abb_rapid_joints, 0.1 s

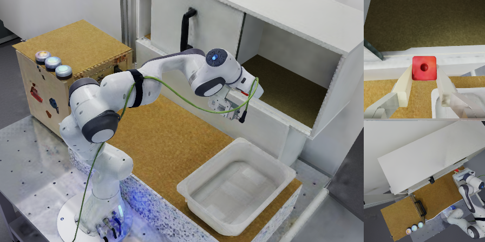R joints 12 -26 -35 -124 2 143 21, 531 -248 514, 70 -2 -72, -4 -100 -1, 34. Camera -610 -876 1437, 58 48 -66, 68 -73 6
MoveAbsJ [11.6,-26.2,-34.8,-123.8,1.9,142.9,21.2], vmax, fine, tool0;
g_MoveTo 34.2;

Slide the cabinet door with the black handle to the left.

MoveAbsJ [21.2,-5.6,-47.3,-107.2,18.3,137.8,8.5], vmax, fine, tool0;
g_MoveTo 0.0;
